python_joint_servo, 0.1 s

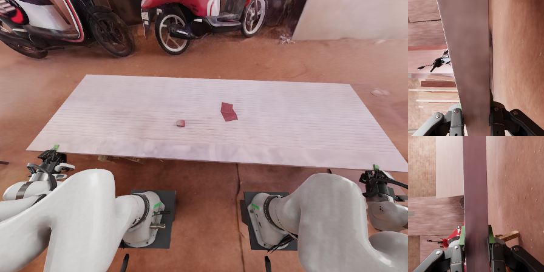R joints 61 -77 -145 -85 82 124 -67, 216 -1015 -14, 91 -42 -1, -2 -2 -100, 31. L joints -71 -80 146 -77 -68 118 -117, 322 966 -14, 99 11 -1, -2 4 -100, 32. Camera 65 12 694, 45 0 -89, 1 -100 0
right.servo_j([1.068, -1.349, -2.527, -1.480, 1.422, 2.167, -1.176])
right.gripper.move(0.031)
left.servo_j([-1.240, -1.401, 2.542, -1.352, -1.193, 2.057, -2.044])
left.gripper.move(0.032)

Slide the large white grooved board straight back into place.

right.servo_j([1.088, -1.340, -2.503, -1.445, 1.435, 2.169, -1.149])
right.gripper.move(0.000)
left.servo_j([-1.164, -1.404, 2.550, -1.389, -1.131, 1.971, -2.069])
left.gripper.move(0.000)
